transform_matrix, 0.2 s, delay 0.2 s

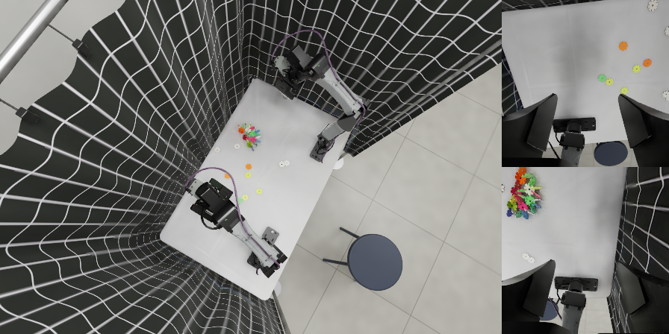R 275 -344 274, 43 3 -90, 5 -100 -1, 87. L 282 247 287, 51 -5 -86, -5 -100 3, 87. Camera 118 252 1385, 10 -18 -98, -85 -52 1
right matrix: 0.901 0.047 0.431 0.275 0.037 -0.999 0.032 -0.344 0.432 -0.013 -0.902 0.274; gripper: 0.087
left matrix: 0.861 -0.048 0.506 0.282 -0.026 -0.998 -0.050 0.247 0.508 0.030 -0.861 0.287; gripper: 0.087

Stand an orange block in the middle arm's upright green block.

right matrix: 0.712 0.485 0.508 0.309 0.376 -0.874 0.308 -0.267 0.593 -0.028 -0.805 0.195; gripper: 0.029
left matrix: 0.659 -0.423 0.622 0.313 -0.171 -0.890 -0.424 0.184 0.732 0.173 -0.659 0.218; gripper: 0.045
